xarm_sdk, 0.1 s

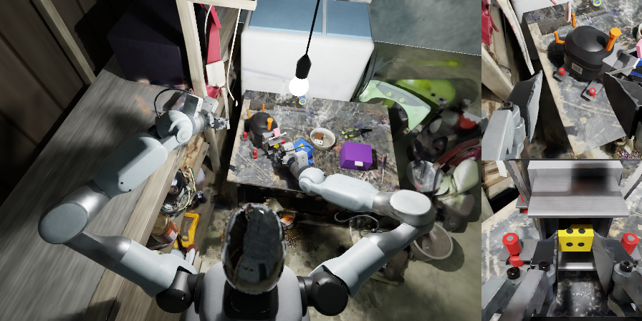R 639 -114 115, 81 40 -42, 44 -90 0, 26. L 583 121 384, 68 -35 -64, -46 -89 0, 50. Camera -97 19 1188, 52 2 -85, 3 -100 -1
right.set_servo_cartesian([639.1, -113.9, 115.3, -179.4, -65.0, 25.6])
right.set_gripper_position(237)
left.set_servo_cartesian([583.2, 120.7, 384.5, -179.9, -50.0, -27.7])
left.set_gripper_position(462)

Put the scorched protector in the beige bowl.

right.set_servo_cartesian([625.9, -120.7, 115.1, -179.5, -65.2, 25.8])
right.set_gripper_position(115)
left.set_servo_cartesian([583.3, 120.8, 384.7, -179.9, -50.0, -27.7])
left.set_gripper_position(458)
